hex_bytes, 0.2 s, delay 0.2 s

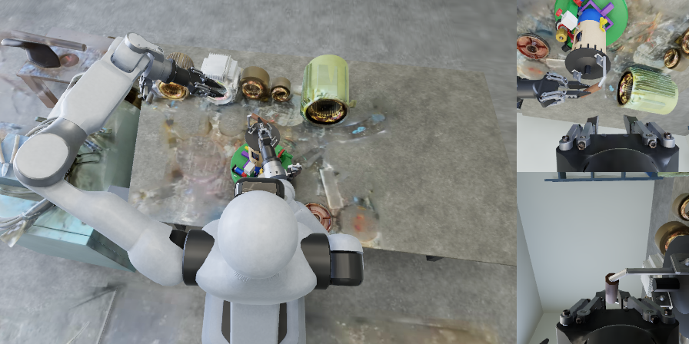R 14 922 690, -23 0 97, 1 100 0, 18. L -117 791 712, 74 65 19, -27 2 96, 37. Camera 1291, 1 89 46, 100 -1 0

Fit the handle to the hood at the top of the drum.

8247FE7E3800800800FFF80080080080080080092C
